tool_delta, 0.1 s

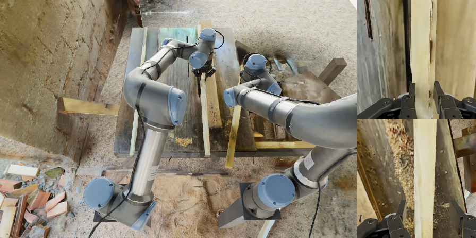R 316 968 654, 1 100 0, 97 -1 -25, 56. L 131 988 849, 0 100 -1, 100 0 0, 24. Camera 1043, -1 86 50, 100 1 0

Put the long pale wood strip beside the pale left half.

R500500500500500500499 L501500482500501500476
